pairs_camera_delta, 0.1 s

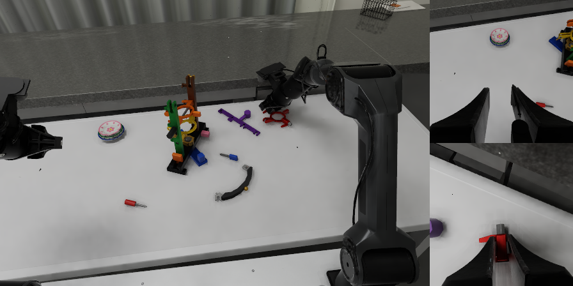R 178 -110 918, -21 34 92, 84 -41 35, 11. L -318 -3 530, 1 2 100, 100 4 -1, 25. Camera 582, -4 -72 -70

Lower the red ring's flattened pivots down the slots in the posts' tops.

R: position x=-1 y=-4 z=-1 rotation rx=+0.8 ry=+0.2 rz=+0.5 grip=-11 | L: position x=+0 y=+0 z=+0 grip=+1
